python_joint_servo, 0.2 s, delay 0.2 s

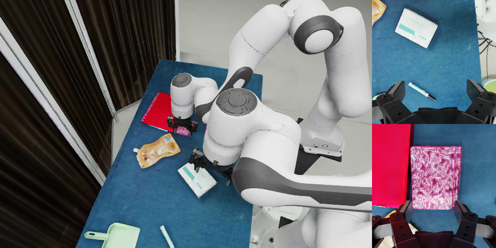R joints 13 30 8 -119 -8 148 63, 545 -36 27, 0 0 -100, -99 -15 0, 60. L joints -1 -41 -1 -153 0 114 45, 337 242 313, 3 1 -100, -100 3 -3, 85. Camera 305 536 975, 21 -53 -82, -93 -37 1
right.servo_j([0.224, 0.529, 0.147, -2.076, -0.141, 2.591, 1.101])
right.gripper.move(0.060)
left.servo_j([-0.015, -0.719, -0.011, -2.668, 0.001, 1.981, 0.787])
left.gripper.move(0.085)

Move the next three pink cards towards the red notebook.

right.servo_j([0.225, 0.537, 0.146, -2.074, -0.144, 2.597, 1.102])
